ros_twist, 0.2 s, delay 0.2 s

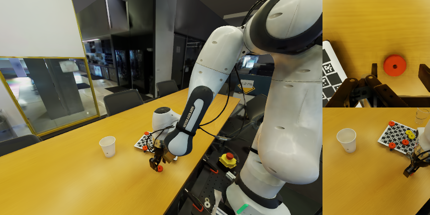R 378 134 37, 0 0 -100, -2 100 0, 63. Camera 101 452 591, 60 -68 -43, -74 -68 3

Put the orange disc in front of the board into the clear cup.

twist: {linear: {x: 0.002, y: 0.000, z: 0.000}, angular: {x: 0.00, y: 0.00, z: 0.00}}
gripper: {position: 0.064}
